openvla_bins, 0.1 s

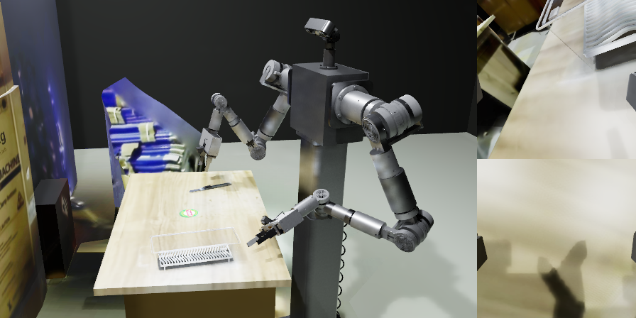R -160 30 2248, -27 93 23, -36 -32 88, 80. L 55 270 1603, -79 47 -40, -33 24 91, 80. Camera 867, 0 -94 -34

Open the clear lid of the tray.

128 128 128 128 128 128 255 127 126 133 128 131 133 255
